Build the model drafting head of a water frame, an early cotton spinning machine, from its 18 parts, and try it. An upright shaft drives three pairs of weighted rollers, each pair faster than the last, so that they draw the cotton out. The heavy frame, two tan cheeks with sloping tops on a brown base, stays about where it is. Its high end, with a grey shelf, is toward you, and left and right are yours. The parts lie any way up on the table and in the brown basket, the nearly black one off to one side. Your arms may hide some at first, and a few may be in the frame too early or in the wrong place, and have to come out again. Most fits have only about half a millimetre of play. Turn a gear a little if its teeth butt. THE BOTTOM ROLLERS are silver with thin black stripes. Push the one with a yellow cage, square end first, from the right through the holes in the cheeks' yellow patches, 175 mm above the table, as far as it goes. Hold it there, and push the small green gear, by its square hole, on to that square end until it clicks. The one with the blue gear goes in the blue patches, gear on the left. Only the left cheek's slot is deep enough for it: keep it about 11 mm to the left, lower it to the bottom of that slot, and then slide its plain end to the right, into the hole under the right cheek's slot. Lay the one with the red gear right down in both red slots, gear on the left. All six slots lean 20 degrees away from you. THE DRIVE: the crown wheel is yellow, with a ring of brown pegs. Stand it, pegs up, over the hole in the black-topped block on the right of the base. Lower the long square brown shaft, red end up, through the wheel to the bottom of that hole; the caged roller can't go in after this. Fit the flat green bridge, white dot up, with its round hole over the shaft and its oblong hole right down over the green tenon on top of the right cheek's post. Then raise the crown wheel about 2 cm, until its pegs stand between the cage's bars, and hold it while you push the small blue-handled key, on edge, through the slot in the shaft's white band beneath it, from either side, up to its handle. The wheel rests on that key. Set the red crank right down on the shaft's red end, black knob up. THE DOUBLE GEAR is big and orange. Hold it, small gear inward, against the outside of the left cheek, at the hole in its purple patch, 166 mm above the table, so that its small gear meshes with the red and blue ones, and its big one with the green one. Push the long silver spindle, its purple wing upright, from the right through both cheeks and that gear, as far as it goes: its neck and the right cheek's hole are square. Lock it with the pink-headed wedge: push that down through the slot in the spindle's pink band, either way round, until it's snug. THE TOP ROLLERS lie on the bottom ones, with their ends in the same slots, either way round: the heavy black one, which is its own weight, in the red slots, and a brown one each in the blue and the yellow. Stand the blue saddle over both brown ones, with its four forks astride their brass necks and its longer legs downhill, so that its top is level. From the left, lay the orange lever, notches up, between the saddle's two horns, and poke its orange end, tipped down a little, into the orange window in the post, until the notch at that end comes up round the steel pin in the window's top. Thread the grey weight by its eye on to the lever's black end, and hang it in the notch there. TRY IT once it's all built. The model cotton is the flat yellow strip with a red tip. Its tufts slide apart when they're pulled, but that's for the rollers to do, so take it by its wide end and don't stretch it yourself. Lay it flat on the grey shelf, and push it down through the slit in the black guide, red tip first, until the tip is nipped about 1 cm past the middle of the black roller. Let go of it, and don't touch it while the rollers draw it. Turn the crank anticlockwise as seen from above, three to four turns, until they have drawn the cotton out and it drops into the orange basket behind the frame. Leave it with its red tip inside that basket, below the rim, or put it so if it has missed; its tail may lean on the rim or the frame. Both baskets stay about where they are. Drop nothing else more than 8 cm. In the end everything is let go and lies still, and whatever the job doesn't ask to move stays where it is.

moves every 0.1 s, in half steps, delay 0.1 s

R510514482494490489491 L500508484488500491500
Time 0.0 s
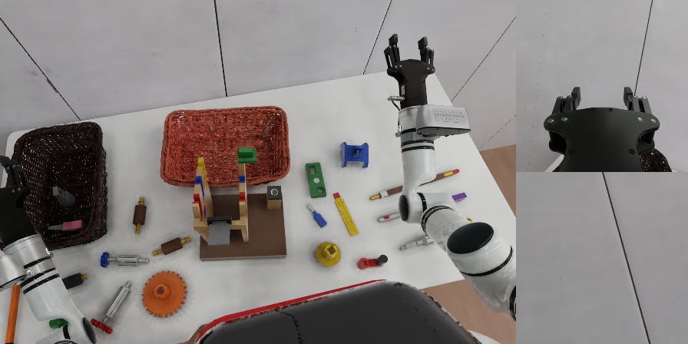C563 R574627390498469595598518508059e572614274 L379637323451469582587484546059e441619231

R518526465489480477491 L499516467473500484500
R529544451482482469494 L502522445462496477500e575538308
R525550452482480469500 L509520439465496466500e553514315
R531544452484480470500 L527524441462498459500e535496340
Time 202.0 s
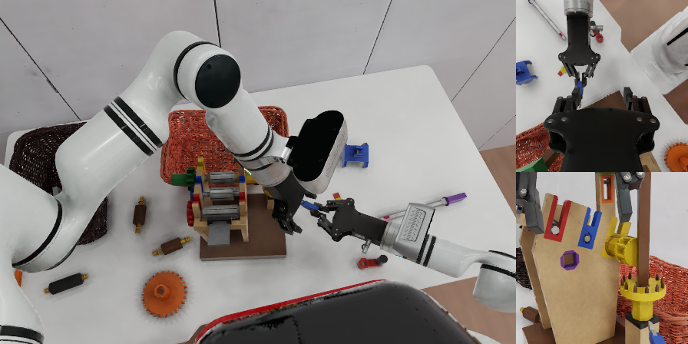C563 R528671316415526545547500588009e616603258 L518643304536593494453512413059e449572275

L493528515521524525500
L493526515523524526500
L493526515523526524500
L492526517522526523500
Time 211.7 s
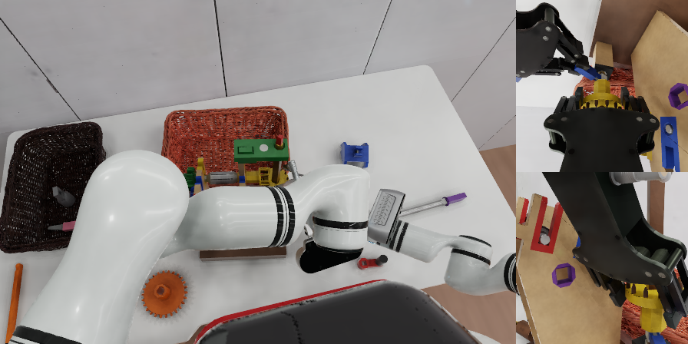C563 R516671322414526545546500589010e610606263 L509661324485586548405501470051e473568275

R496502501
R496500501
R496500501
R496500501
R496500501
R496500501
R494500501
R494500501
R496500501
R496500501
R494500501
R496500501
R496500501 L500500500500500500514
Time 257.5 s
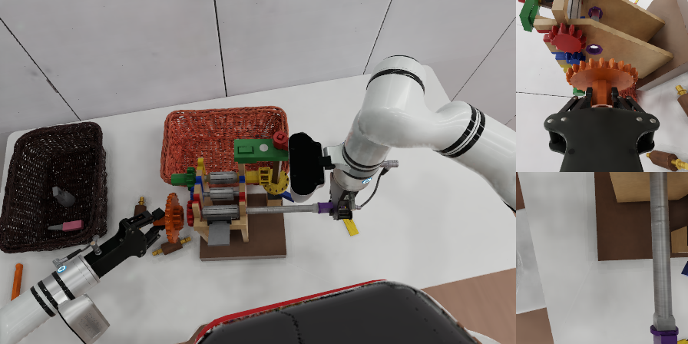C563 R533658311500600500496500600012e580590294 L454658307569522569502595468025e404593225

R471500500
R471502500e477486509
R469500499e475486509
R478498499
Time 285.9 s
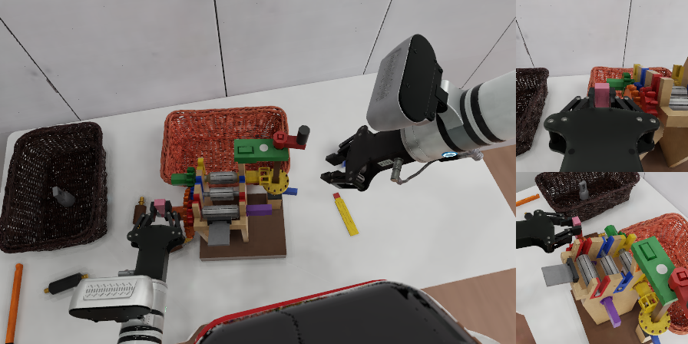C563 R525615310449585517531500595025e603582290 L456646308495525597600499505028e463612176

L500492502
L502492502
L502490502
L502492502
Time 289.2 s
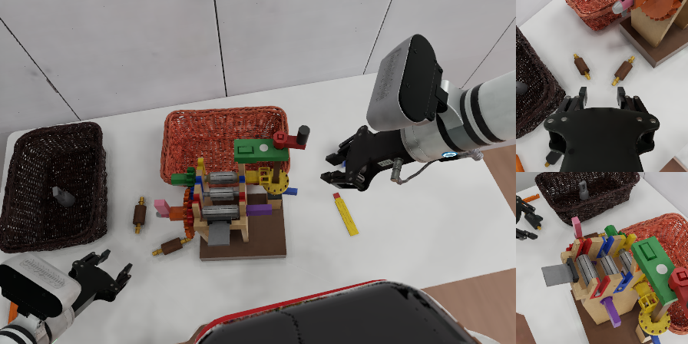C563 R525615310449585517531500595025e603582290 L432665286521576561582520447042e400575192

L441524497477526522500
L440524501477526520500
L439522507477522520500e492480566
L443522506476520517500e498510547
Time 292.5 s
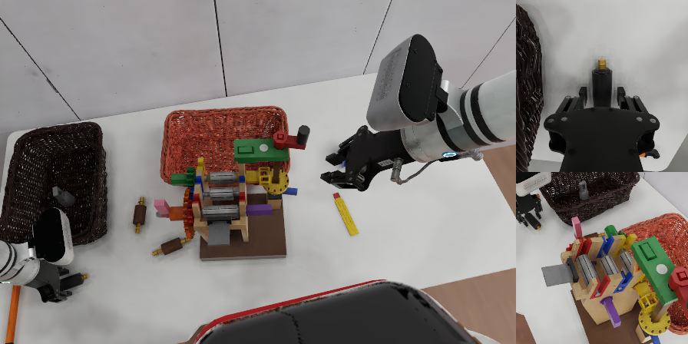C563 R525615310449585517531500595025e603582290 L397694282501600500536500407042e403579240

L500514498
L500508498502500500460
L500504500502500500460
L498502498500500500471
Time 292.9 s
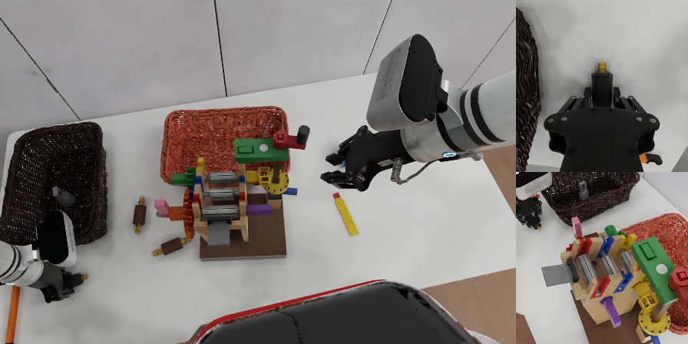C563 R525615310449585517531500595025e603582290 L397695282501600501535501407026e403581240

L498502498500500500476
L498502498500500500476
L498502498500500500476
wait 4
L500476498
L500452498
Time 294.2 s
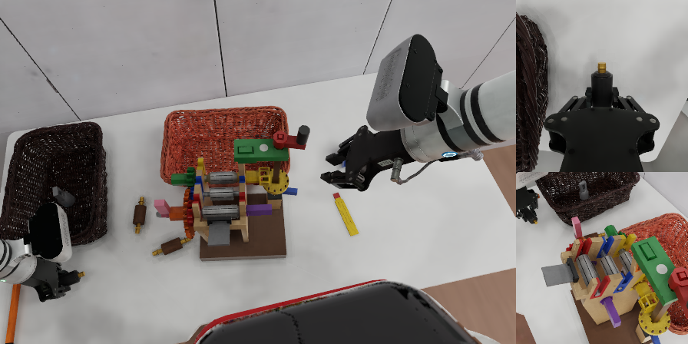C563 R525615310449585517531500595025e603582290 L402682282501600500537500407026e400570238

L564414524
L566412525502506500490
L572412528502506500490
L574414527
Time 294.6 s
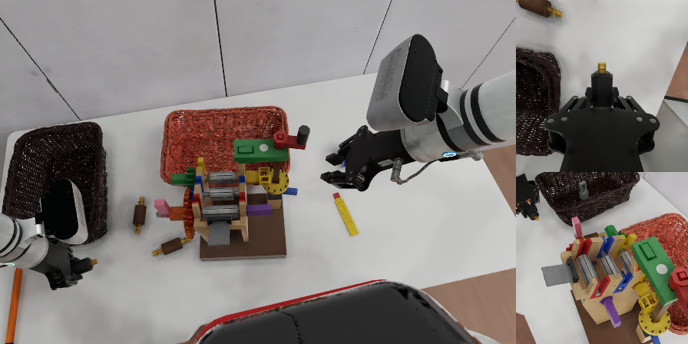C563 R525615310449585517531500595025e603582290 L416665286501600500536500407026e400559241

L578416527502506500490
L578418527502508500490e520472531
L579420530502508500490e525478536
L584424529502508500490
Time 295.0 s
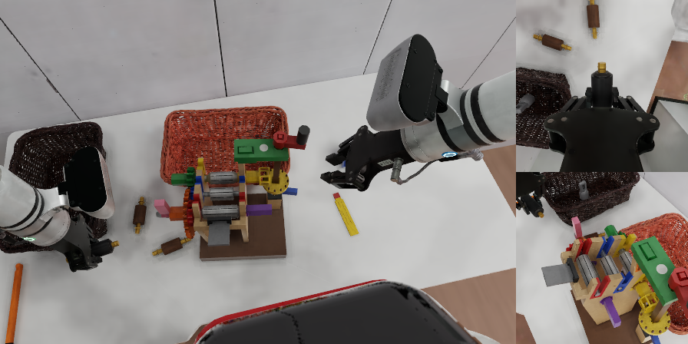C563 R525615310449585517531500595025e603582290 L431649290501600501533500406026e405552247

L590428528500510500490
L594430531502512500490
L584444529502512500490
L574456527500510498490
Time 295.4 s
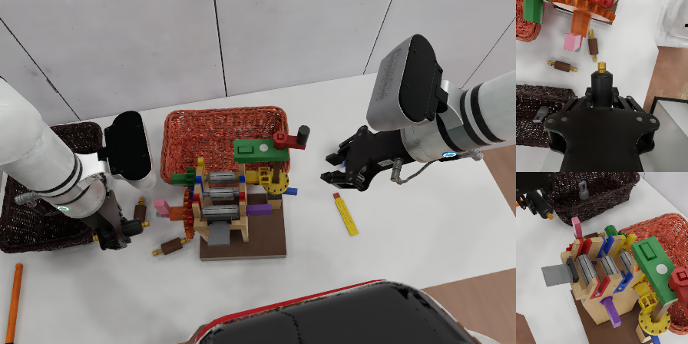C563 R525615310449585517531500595025e603582290 L448637295500600501528501404026e412548256

L566462525500508500490
L544474516502506500490
L548480517502508498490
L555480520500510500490
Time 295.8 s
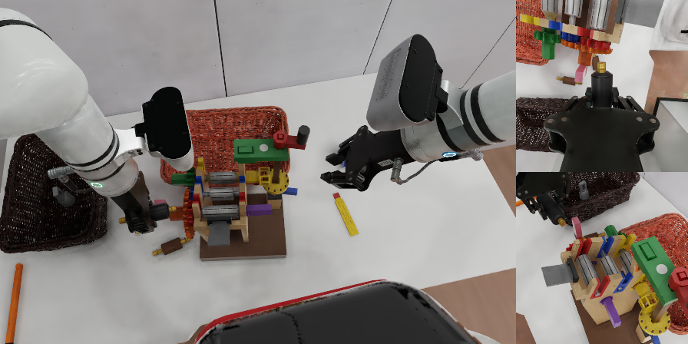C563 R525615310449585517531500595025e603582290 L457632299500600501524501403026e420546262

L574476527500512498490
L548486515500508500490
L548496517500510500490
L554500522500512500490
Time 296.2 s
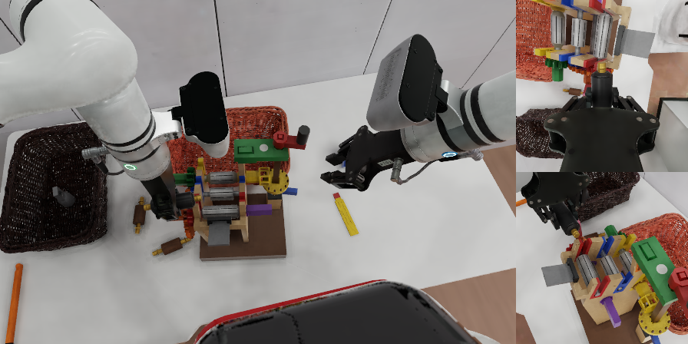C563 R525615310449585517531500595025e603582290 L467629303500600500518500402026e429545268

L562500524500512500490
L549500519500510500490
L536506514500510500490e535516518
L528510512500508500490
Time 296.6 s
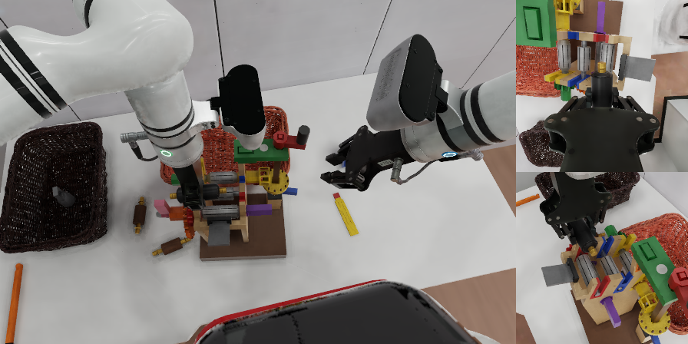C563 R525615310449585517531500595025e603582290 L477629307500600501510501401026e437547272

L523512509500506500490
L519510508
L517508508500504500490
L515506507500506500490
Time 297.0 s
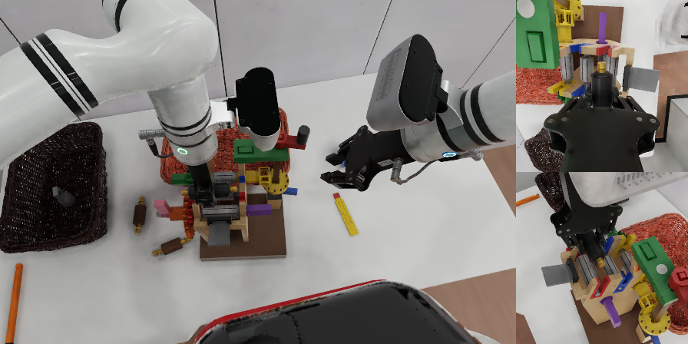C563 R525615310449585517531500595025e603582290 L480632308500600500507500400026e441549274

L515506507
L515506507500504500490
L513506507
L509502504
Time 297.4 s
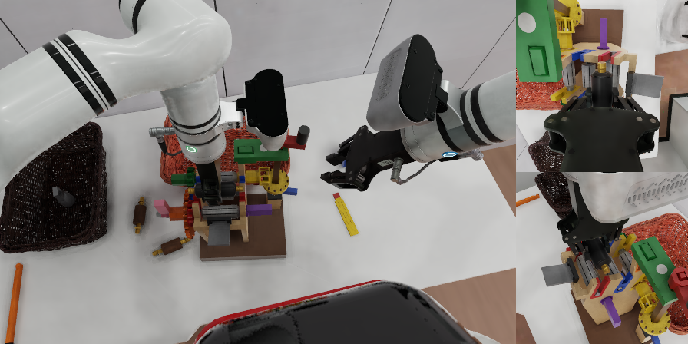C563 R525615310449585517531500595025e603582290 L482633310500600500505500400026e443550274

L504500501
hold
hold
hold
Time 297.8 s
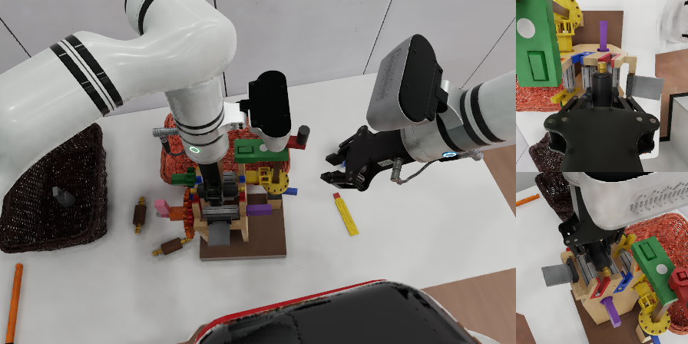C563 R525615310449585517531500595025e603582290 L483634309500600500504500400026e443551275

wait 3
L502502500501502496506
L500508498501504494500
L497514495
L497516493
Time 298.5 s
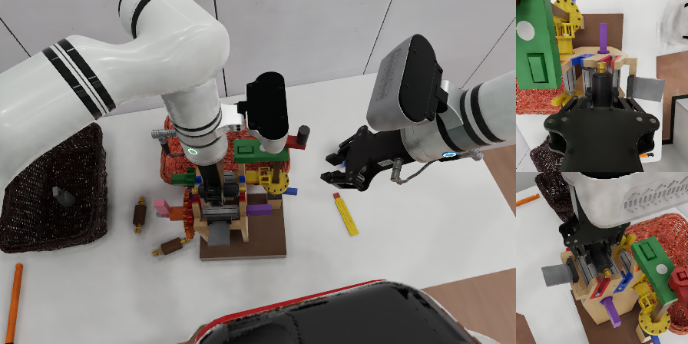C563 R525615310449585517531500595025e603582290 L483635309502600501503501400026e442551274

L499518494
L499518494
L499512494
L501512494
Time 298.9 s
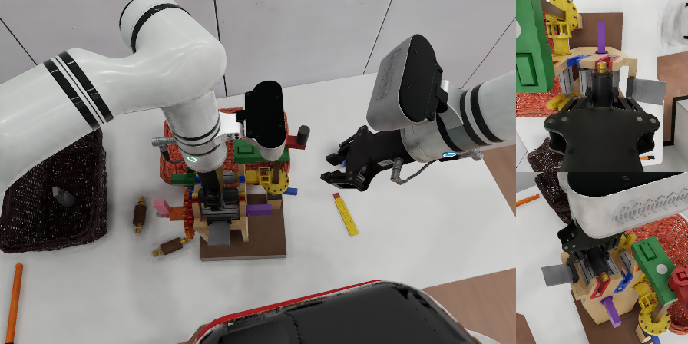C563 R525615310449585517531500595025e603582290 L483637308502600501503501400026e440553274

L499514494
L500518492
L501516494
L501510494
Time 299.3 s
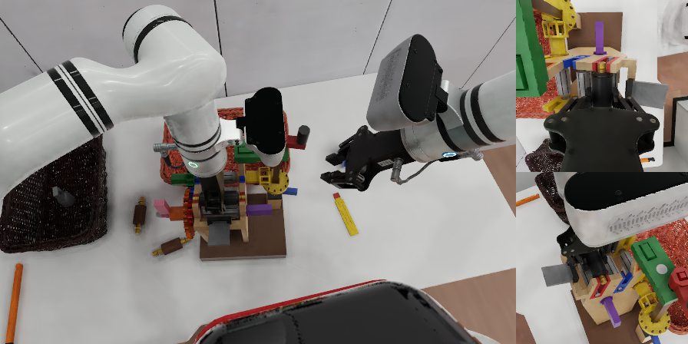C563 R525615310449585517531500595025e603582290 L483640308502600501503501400026e440554274

L501504496
hold
hold
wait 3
L500502498498500500514
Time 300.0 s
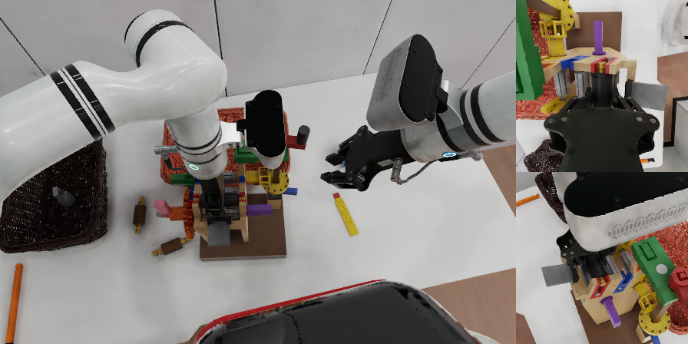C563 R525615310449585517531500595025e603582290 L483640308502600501503501400026e440554274

L500502498498500500514
L500500500500498500510
hold
hold
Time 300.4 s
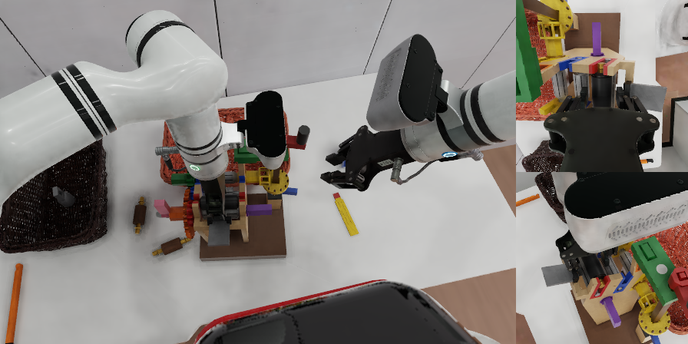C563 R525615310449585517531500595025e603582290 L483640307503600500503500400039e440554274

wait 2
L498480502
L498460502
L502448502
L502448502
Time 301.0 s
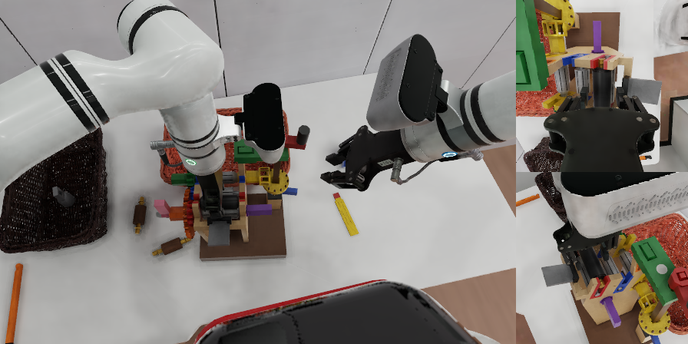C563 R525615310449585517531500595025e603582290 L483634307503600500504500400039e440552274

L502468502
L502488500
hold
hold
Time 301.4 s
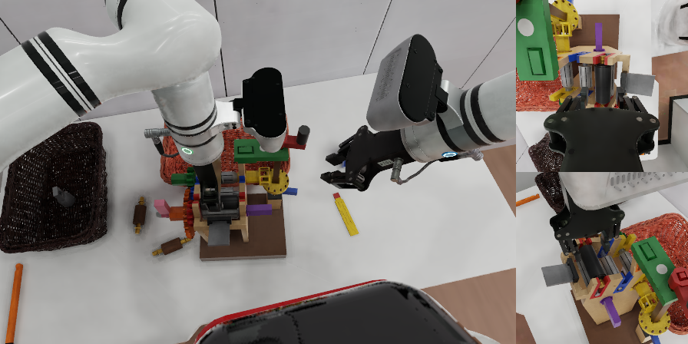C563 R525615310449585517531500595025e603582290 L483631307503600500504500400039e439549273

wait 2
L474496488501498496500
L446492476502494492500
L426492471502490490500
L449496481502492492500
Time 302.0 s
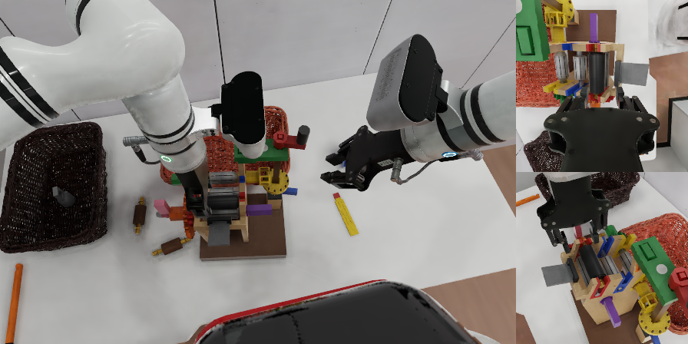C563 R525615310449585517531500595025e603582290 L475629303507600501506501400039e430548269

L449506481502490492500
L444512477503490488500
L426518473503488486500
L449514482502490490500
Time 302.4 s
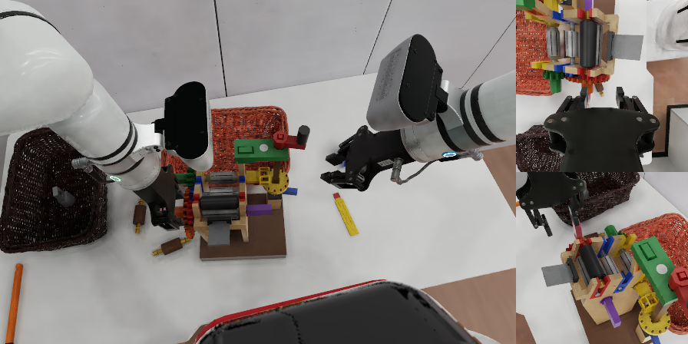C563 R525615310449585517531500595025e603582290 L464631299514599504512502401039e416550260

L452526483502488490500
L454536486503488484500
L437548478501486484500
L456534484500488490500
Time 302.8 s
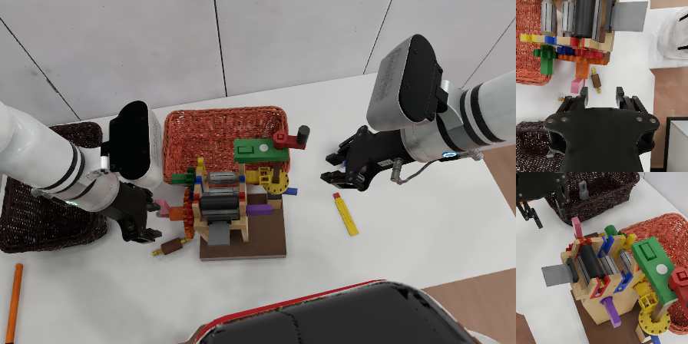C563 R525615310449585517531500595025e603582290 L455637296523597508519503402039e406554249

L467542491500488490500
L474556498503490486500
L464570494501486486500e477560454
L477550495500490490500e485548468
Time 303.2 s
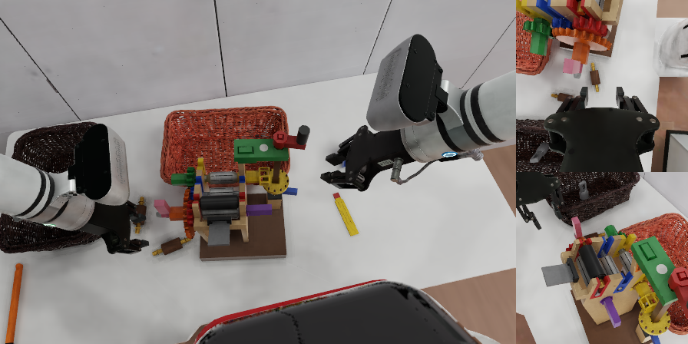C563 R525615310449585517531500595025e603582290 L448647295530595511526503403039e400560240

L488554497500492490500
L492564507503492488500
L489578504503488488500
L494556501500490492500
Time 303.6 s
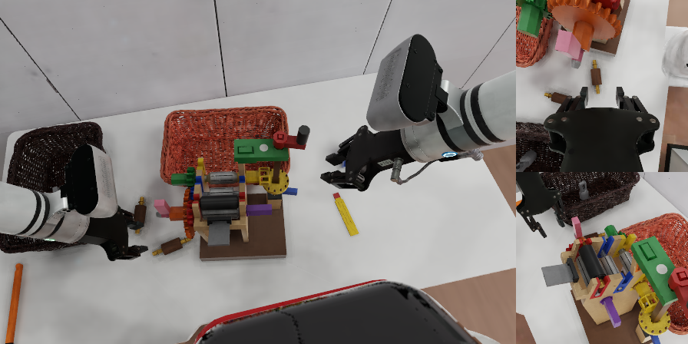C563 R525615310449585517531500595025e603582290 L445658296536592515531503405039e399570236

L500556502500492492500
L502564511502494490500
L501576506500492490500
L505556505500492492500
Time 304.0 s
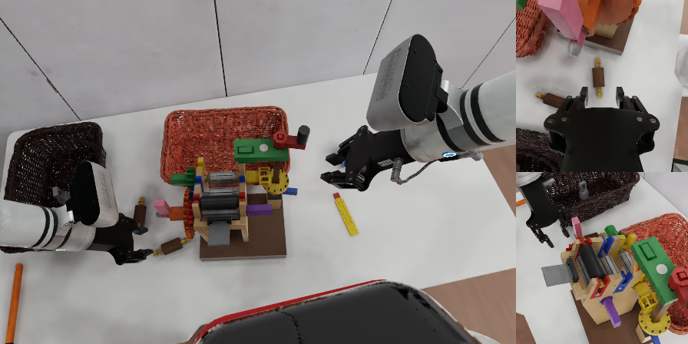C563 R525615310449585517531500595025e603582290 L444670298540590517536502407039e400579235

L509546504499494494500
L509540506501496494500
L507538506501496494500
L507532504
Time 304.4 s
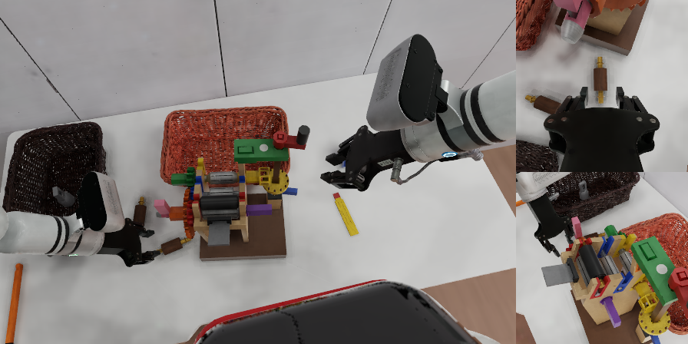C563 R525615310449585517531500595025e603582290 L445678299543588519539501408039e403585235

L507526504
L505522503500498498500
L503518503
L503516503500498498500
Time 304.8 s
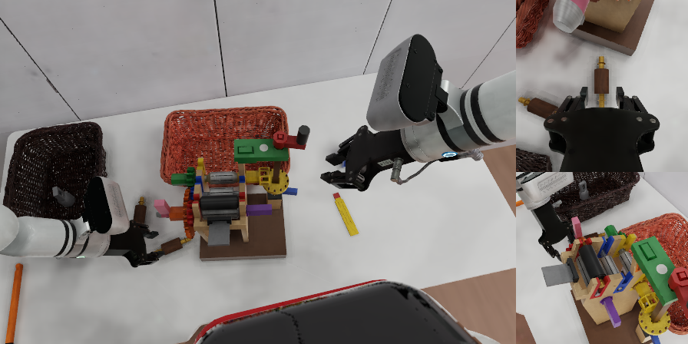C563 R525615310449585517531500595025e603582290 L446682300543588520540501408039e405589235

L503516503
L504518501499498496500
L504512501
L504506501
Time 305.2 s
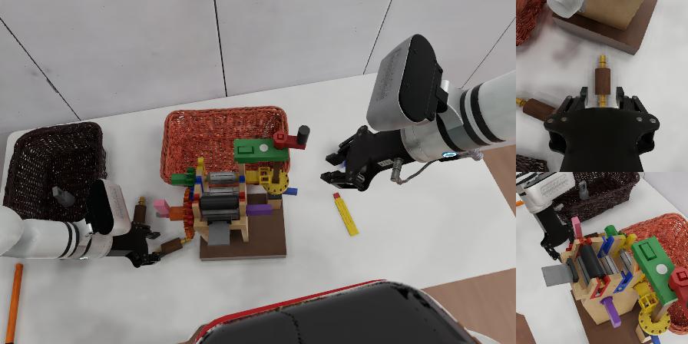C563 R525615310449585517531500595025e603582290 L446685301545587520541500409039e406590236

L504502501
hold
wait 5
L509514504
L515524505
